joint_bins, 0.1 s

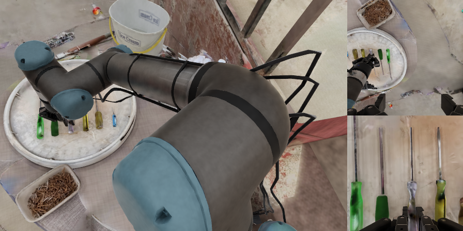R joints 121 -57 90 -123 -90 212, 499 154 38, -1 0 -100, -1 -100 0, 16. L joints 72 -126 112 -103 -82 -16, 375 357 411, 47 0 -88, 0 100 0, 87. Camera 78 -2 759, 45 -23 -86, -25 -96 13

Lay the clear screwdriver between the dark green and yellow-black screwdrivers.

128 128 128 129 128 128 91 128 128 128 128 128 128 255
